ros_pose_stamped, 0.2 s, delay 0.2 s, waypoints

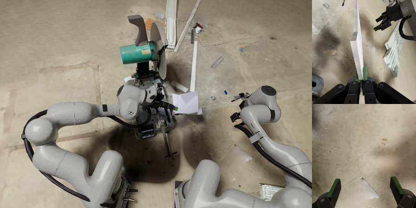R 443 -513 166, 0 0 -100, 32 -95 0, 91. L 424 -92 278, 3 -88 -48, -50 -43 75, 7. Camera -87 -2 1233, 48 2 -87, 8 -100 2
right_pose: {position: {x: 0.4426, y: -0.5132, z: 0.1656}, orientation: {x: -0.987, y: -0.162, z: -0.002, w: 0.002}}
right_gripper: {position: 0.0908}
left_pose: {position: {x: 0.4238, y: -0.0916, z: 0.2785}, orientation: {x: 0.832, y: -0.216, z: 0.146, w: 0.490}}
left_gripper: {position: 0.0067}

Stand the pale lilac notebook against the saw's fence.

right_pose: {position: {x: 0.4437, y: -0.5134, z: 0.1657}, orientation: {x: -0.986, y: -0.169, z: 0.002, w: 0.001}}
right_gripper: {position: 0.0905}
left_pose: {position: {x: 0.4188, y: -0.0547, z: 0.2861}, orientation: {x: 0.798, y: -0.243, z: 0.201, w: 0.514}}
left_gripper: {position: 0.0000}
